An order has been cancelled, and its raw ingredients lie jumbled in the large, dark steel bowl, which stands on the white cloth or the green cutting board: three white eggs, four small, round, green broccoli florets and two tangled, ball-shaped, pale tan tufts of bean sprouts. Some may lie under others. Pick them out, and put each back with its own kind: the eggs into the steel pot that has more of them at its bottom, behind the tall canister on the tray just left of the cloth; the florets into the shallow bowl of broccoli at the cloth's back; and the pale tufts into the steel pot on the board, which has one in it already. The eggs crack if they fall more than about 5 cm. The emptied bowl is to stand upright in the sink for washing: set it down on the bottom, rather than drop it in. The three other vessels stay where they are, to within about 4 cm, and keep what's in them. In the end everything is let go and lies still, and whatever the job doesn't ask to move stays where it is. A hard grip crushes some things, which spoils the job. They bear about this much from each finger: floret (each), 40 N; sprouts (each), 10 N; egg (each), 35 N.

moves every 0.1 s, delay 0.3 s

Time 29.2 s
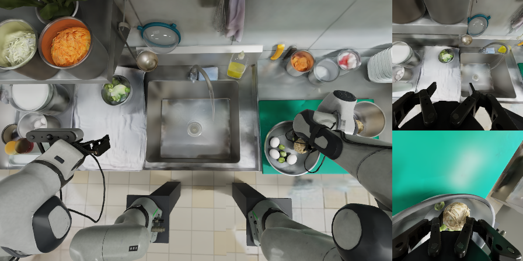C583 R611732255500589454549460422056e580585207 L404650264502587550600499498088e417607112

R495489496
R495492497
R496496497
R497500496
R498502497
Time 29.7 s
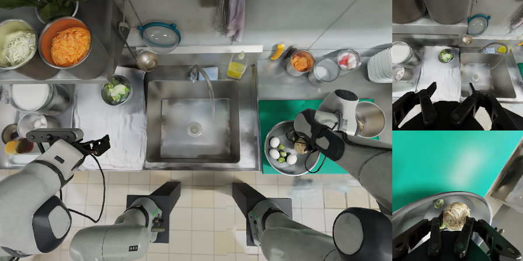C583 R610730255499589454549460422056e580584205 L404650264502587550600499498088e417607112

R499503499
R500503501
R500502502
R500502502
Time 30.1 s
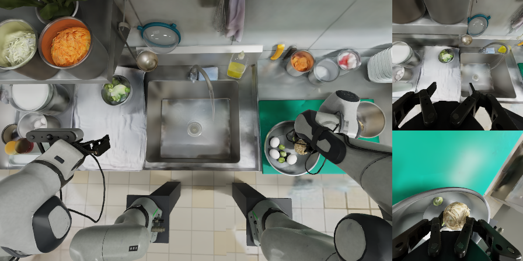C583 R609729253499589454549460422056e580583203 L404650264502587550600499498088e417607112

R500502502
R501493507
R501483511
R502465520
R502449526
R508433534
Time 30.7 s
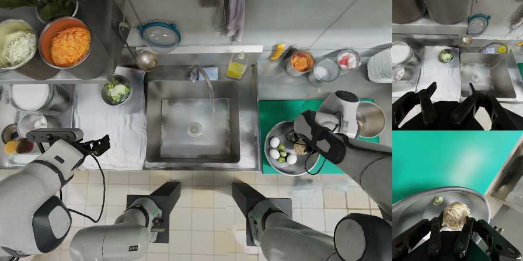C583 R609729254499589454549461422056e580583203 L404650264502587550600499498088e417607112

R514424539
R534432538503498504500
R553444536506496509500
R573463529507494512500
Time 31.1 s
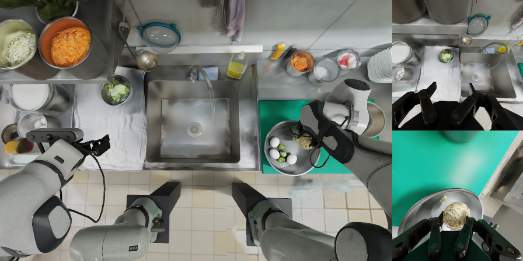C583 R610715261500589455549461422056e579582200 L404650264502587550600499498088e417607112

R584476524508494514500
R587486524508494515500
R587492527508493515500
R585494530508492515500
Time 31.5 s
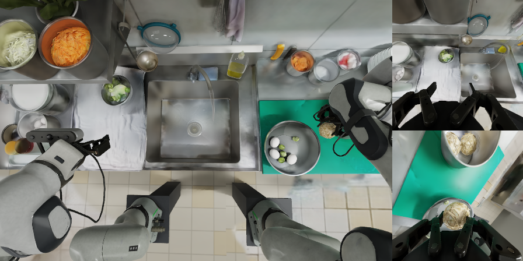C583 R625697271498592462554469422056e581582198 L404650264502587550600499498088e417607112

R585495533508492514500
R578498532508492514500
R572501530509491514500
R554514524507493511500
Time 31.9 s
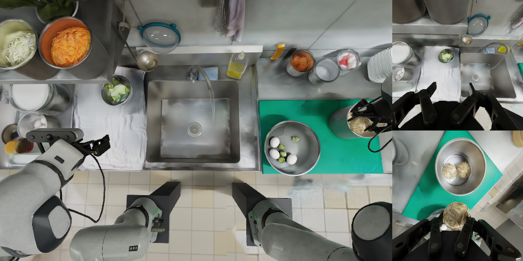C583 R651691276489595471562484423056e590586205 L404650264502587550600499498088e417607112

R540524518504495508500
R519531512502497506500
R504533509501497505500
R498524509502497504500
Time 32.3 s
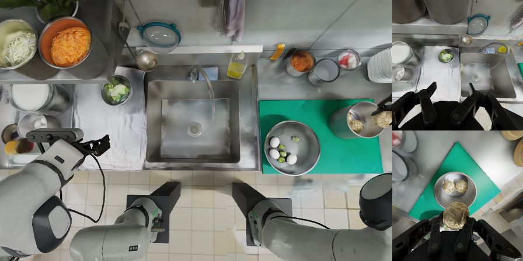C583 R670689281482596477567496426056e600594214 L404650264502587550600499498088e417607112

R499515509502498503500
R499509508503499503500
R500507507503499503500
R500507507503499503500
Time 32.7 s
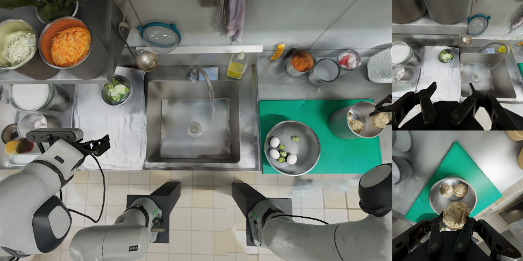C583 R674697282480595476569496427056e604599218 L404650264502587550600499498088e417607112

R500507507503499503500
R501507505502499503500
R503506503
R504504502
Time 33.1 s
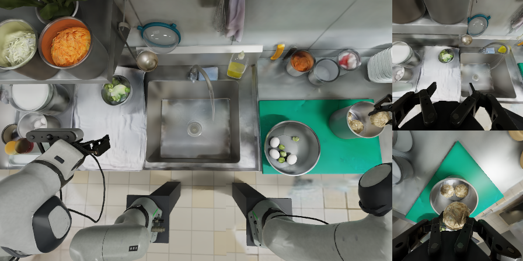C583 R673698283479595477569498428056e604599218 L404650264502587550600499498088e417607112

R504501502
R503499502
R501497501
R499497500
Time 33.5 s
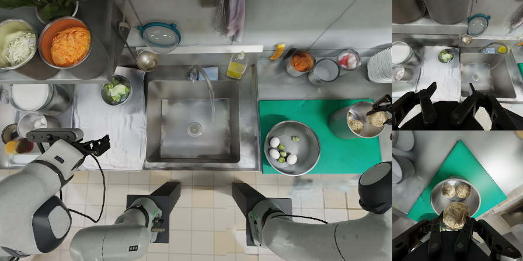C583 R673700283477595478570500428056e605600219 L404650264502587550600499498088e417607112

R498498499
R497499498
R497499498
R498500499
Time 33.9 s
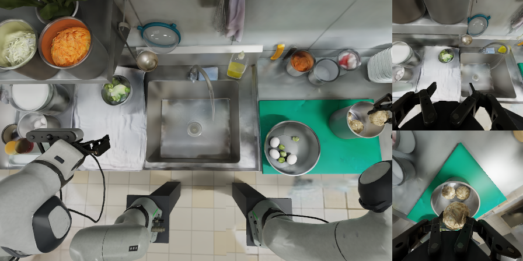C583 R674700284478595479570500428056e605601220 L404650264502587550600499498088e417607112

hold
hold
hold
R497509498
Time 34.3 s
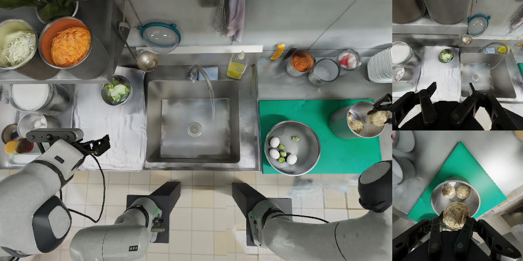C583 R674700284477595478570500428056e605601220 L404650264502587550600499498088e417607112

R495518496
R492531494
R490541493
R488546492
R487547491
R486545491
R486542491
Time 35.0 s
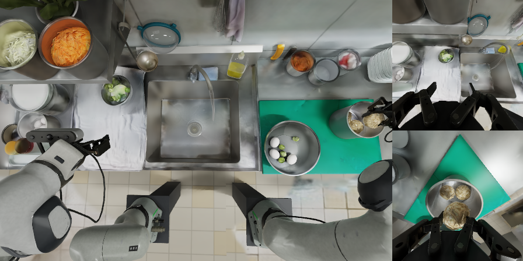C583 R673705282476594477569500428056e605601220 L404650264502587550600499498088e417607112

R488534492
R490527494
R493516497
R495508499
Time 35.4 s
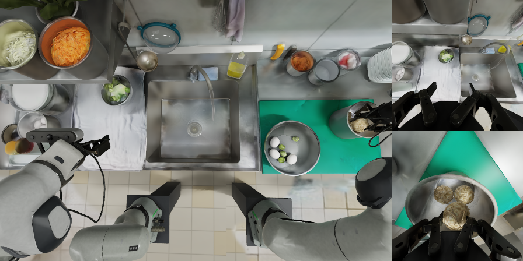C583 R670720279476594477569500428056e605603222 L404650264502587550600499498088e417607112

R496503500
R497502501
R496501500
R496500499
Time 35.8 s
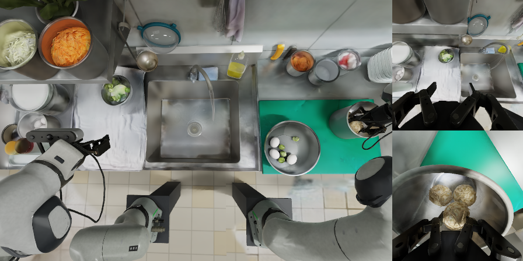C583 R668725278476594477569500428056e605603222 L404650264502587550600499498088e417607112

R497498499
R498497498
R498496498
R499497499
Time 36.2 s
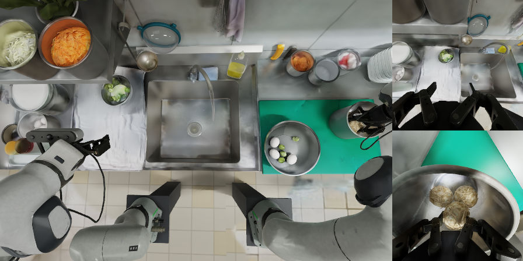C583 R668726278477595478570500428056e605603222 L404650264502587550600499498088e417607112

R499498499
hold
hold
hold
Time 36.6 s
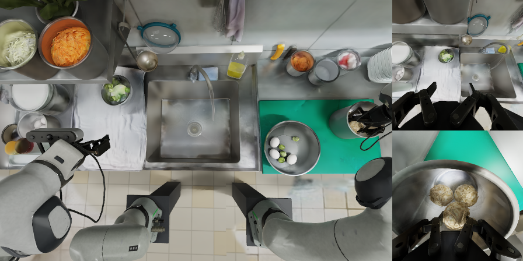C583 R668726278477595478570500428056e605602222 L404650264502587550600499498088e417607112

hold
R501500501500500499508
R501500501500500499508
R501500500500500500508
hold
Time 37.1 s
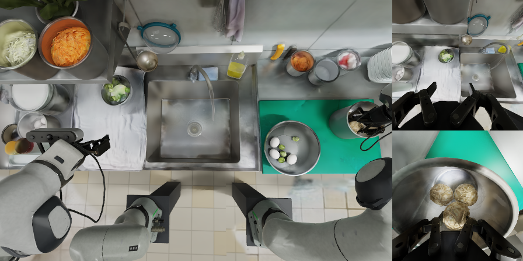C583 R667726278477595478570500428056e605602221 L404650264502587550600499498088e417607112

R503490501
R506480504
R510460507
R513444509
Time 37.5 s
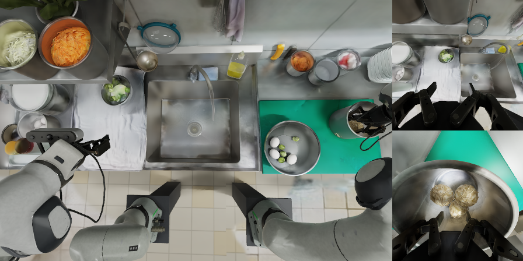C583 R667726278477595479570500428064e604602221 L404650264502587550600499498088e417607112

R507437503500496501500
R500438496502493502500
R485451482505482504500
R473464469508474505500
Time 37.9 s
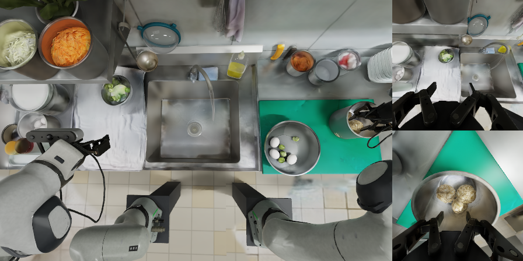C583 R669715281477595480570502429064e603600219 L404650264502587550600499498088e417607112

R458476456512468507484
R446483447514465507484
R438488442519464508484
R433490440523464509500
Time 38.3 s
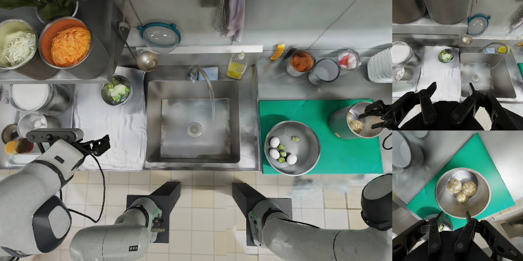C583 R664700279475595484581512442064e599593211 L404650264502587550600499498088e417607112

R436501446522471509500
R440511455520478508500
R451528470514487505500
R460542483508493502500
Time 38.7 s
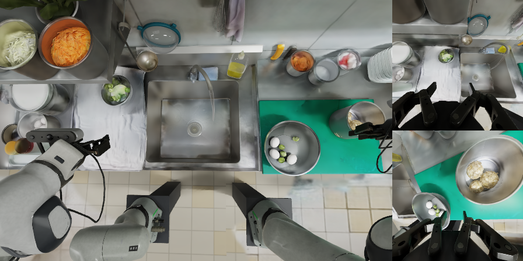C583 R648697264468594491593529479047e591583195 L404650264502587550600499498088e417607112

R473542493503497501500
R482536499
R492521503
R500511506
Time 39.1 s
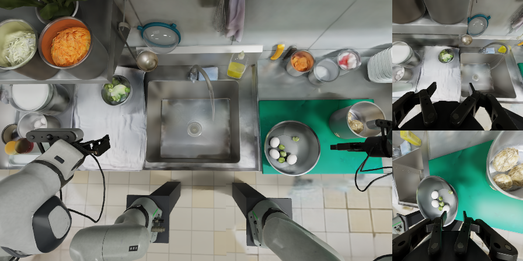C583 R633705253463593500593537498047e584579183 L404650264502587550600499498088e417607112

R504506507
R506504507
R506504506
R506504506
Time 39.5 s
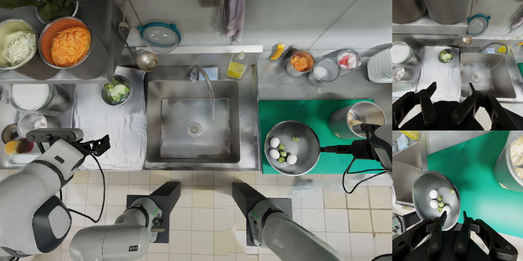C583 R628711252463593500593537499047e584579183 L404650264502587550600499498088e417607112

R505504506
R505503505
R504502504
R503500502
hold
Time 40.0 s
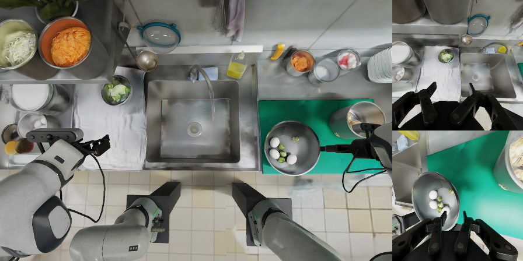C583 R629712253463593500593537499047e585579184 L404650264502587550600499498088e417607112

R500498499
R499498498
R499498497
R499498497
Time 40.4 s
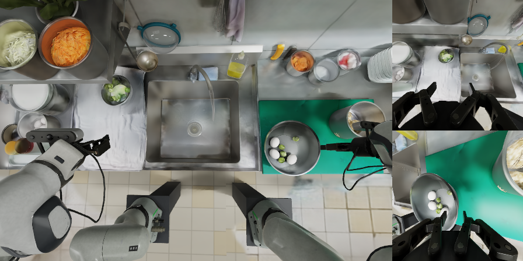C583 R630713254463593500593537499047e586579186 L404650264502587550600499498088e417607112

R499498498
R498498498
R498498499
R498498499
R498498499
R499498499
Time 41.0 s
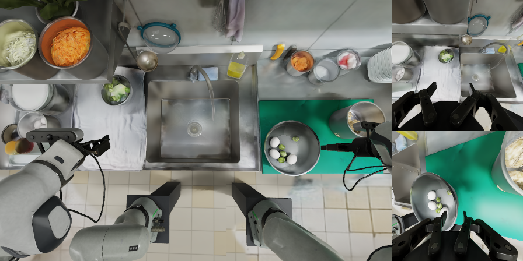C583 R630713254463593500593537499047e586579186 L404650264502587550600499498088e417607112

R499498500
R499498500
R499498500
R499498500
R499498499
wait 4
R499501499
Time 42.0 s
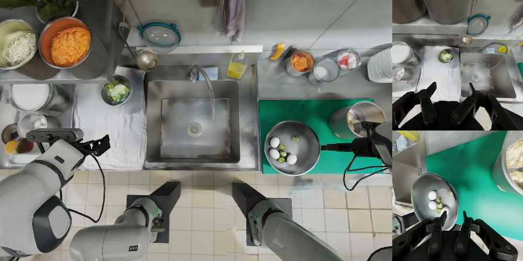C583 R630712254463593500593537499047e586579186 L404650264502587550600499498088e417607112

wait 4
R498510502
R495520504
R491531505
R490539506
R491541506
R493540505
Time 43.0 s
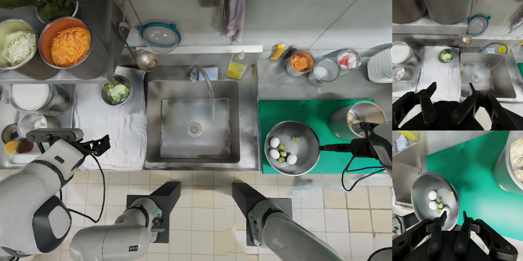C583 R628714253462593500593538498047e586579186 L404650264502587550600499498088e417607112

R497530505
R501521505
R503514506500499499460
R504510506500499499460
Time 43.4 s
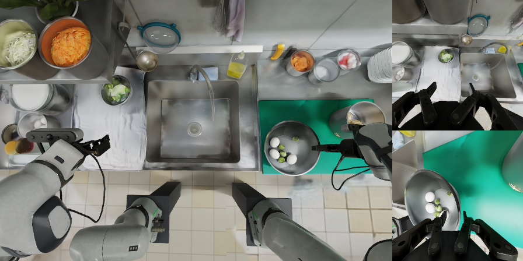C583 R624722253462593501593538498047e587580189 L404650264502587550600499498088e417607112

R504509506500499499460
R503509506500499499469
R503509505500499500483
R502508503499500500492
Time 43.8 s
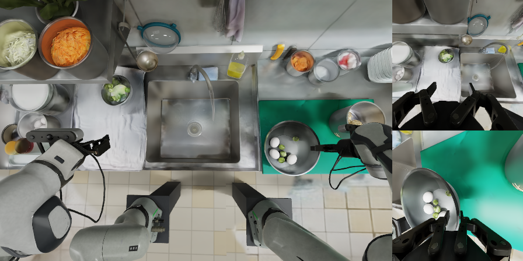C583 R624724253463593501593537498025e587580191 L404650264502587550600499498088e417607112

R502507502499500500492
R502507502499500500492
R502507502
R502507502
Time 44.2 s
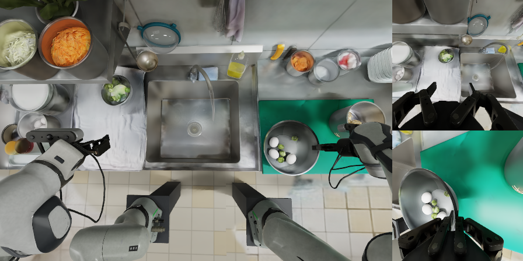C583 R624724254463593501593537499009e587581191 L404650264502587550600499498088e417607112

R502507502
R502507501
R502507501
R502507501
R502507501
R502507501
R502507501
R502507501
R502499501
R502491501
R502480501
R502469500
R502464499
R501460497
R501464494
R500470492
R499476491
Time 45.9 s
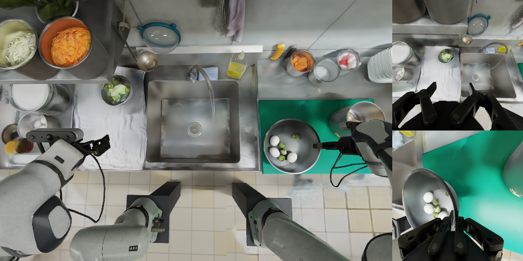C583 R625722256463593501593537500009e587580191 L404650264502587550600499498088e417607112

R498480491
R498481491
R498482493
R499485496
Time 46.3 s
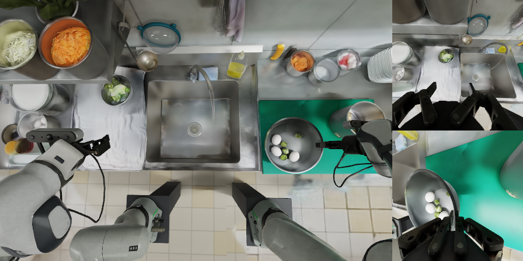C583 R625718257463593502593537500010e586580188 L404650264502587550600499498088e417607112

R499491499
R499498499
R499503499
R499505499
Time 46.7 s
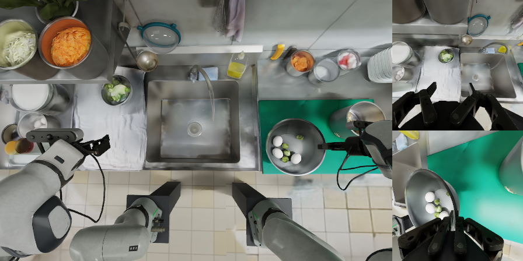C583 R625714255463593500593537499010e585579185 L404650264502587550600499498088e417607112

R500505499
R501504501
R502503502
R503503502
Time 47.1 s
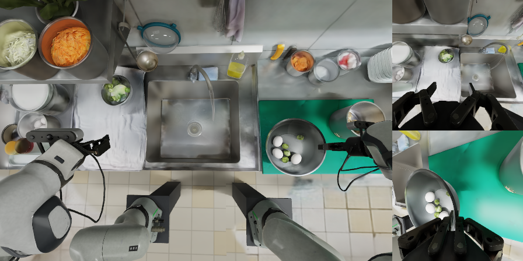C583 R624713255463593500593537499010e584579184 L404650264502587550600499498088e417607112

R503503502
R502503501
R502502501
R501502501
R501502501
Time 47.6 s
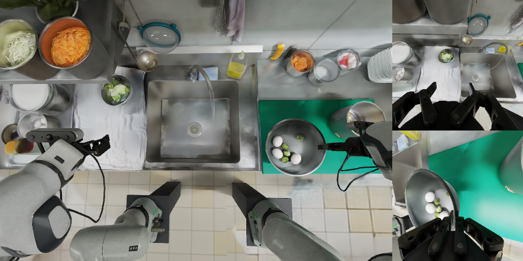C583 R624713255463593500593537499010e584579184 L404650264502587550600499498088e417607112

R495495501 L490503500498500500500
R488487501 L480507500496500500500
R474477502 L460514501493500501500
R460468503 L443520501489500502500
R439467503 L424526502485500502500
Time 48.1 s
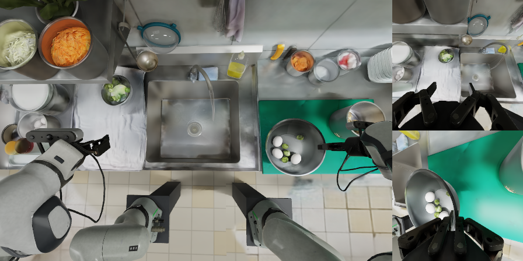C583 R624713255463593500593537499010e583578184 L404650264502587550600499498088e417606112

R423471502 L413529504482500503500
R412478500 L406531505481500503500
R406484499 L403533506479500503500
R405488502503502501491 L402534506479500503500
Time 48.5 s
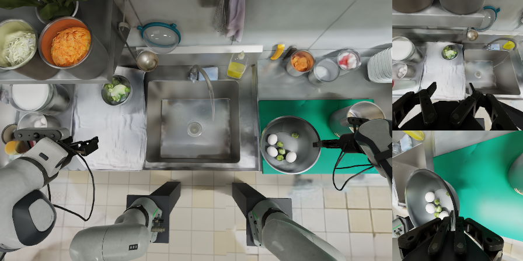C583 R615709257463593499593537498010e580578179 L390655262503590543600498497088e416601117

R407491504504503501491 L402534505478500504500
R409492505504503501491 L402533505478500504500
R411492506504503501491 L404533504478501504500
R412491506504502501491 L414529504480501504500
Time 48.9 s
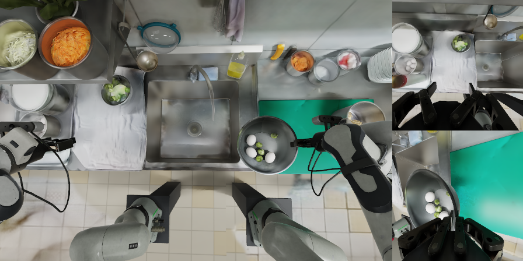C583 R588706257464593496593536499010e572577169 L363664262503596529600497498088e412588135

R412491507504502501491 L424526505482501503500
R413491508504503501491 L444519507486501502500
R413491508504503501491 L460513508490501500500
R414491508503503501491 L478507507494501499500
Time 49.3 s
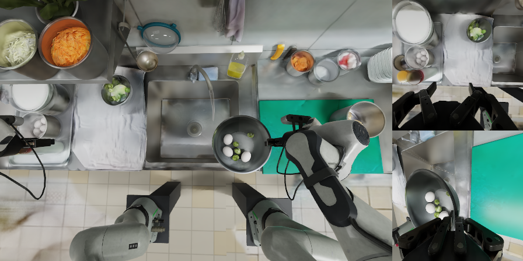C583 R561707259464593496593536500010e569577162 L336673261500599511600500499088e407579158

R415492509503503502491 L490503505496501498500
R414492512502503502491 L498500503
R412493515502503503491 L502499502
R410495518501502503491 L502499502
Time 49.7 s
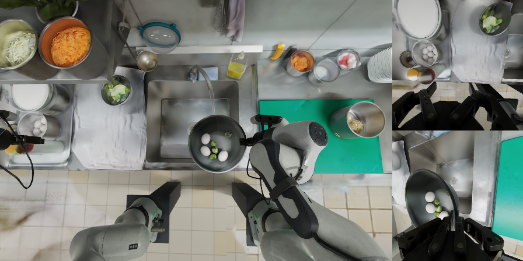C583 R534706259465594498594535500010e567578161 L323678262498600501600502498088e404578175

R408497519500502504491 L502500502
R407499520500502504491 L501500502
R405499521499503504491 L500501502
R405499521499503504491 L500502502
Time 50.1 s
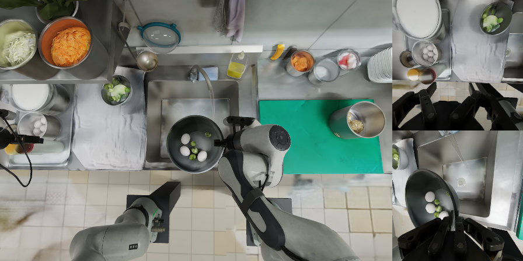C583 R509705259466594500594534501010e565578164 L323677262499600500600501498088e403578177

R405499521499502503491 L500502501
R406499522500501503491
R405499522500501503491
R404499521500501504491
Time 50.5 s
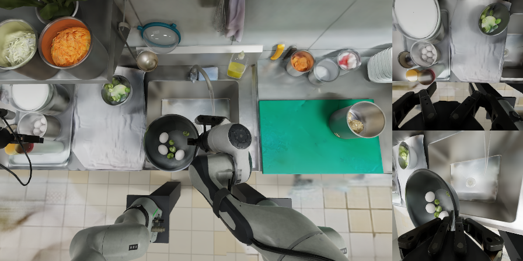C583 R483705260466594500594534500010e560578177 L323678262500600500600500498088e403578177

R402498521499502504491
R401497520499502504491
R400497521500502504491
R403498522500501504491
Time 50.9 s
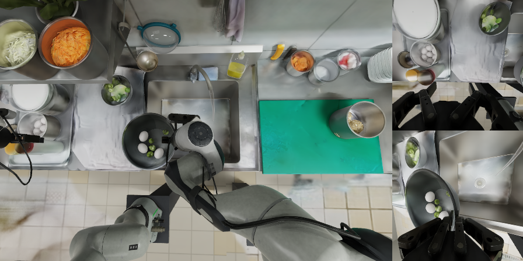C583 R461705262467594500594533500010e555581191 L323678263500600499600500498088e403578178

R405499521500501504491
R416505519499501503491
R425509519
R442522517
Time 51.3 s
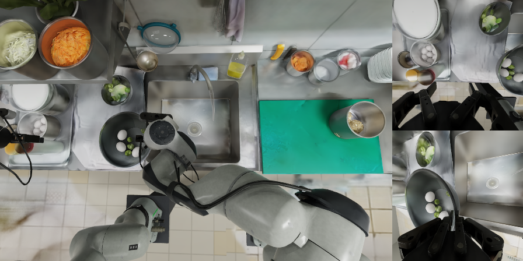C583 R431706264465594500594535500010e544590206 L323678263500600500600500498088e403578178

R455533516
R470538514
R480539513501501503491
R485530512502501504491
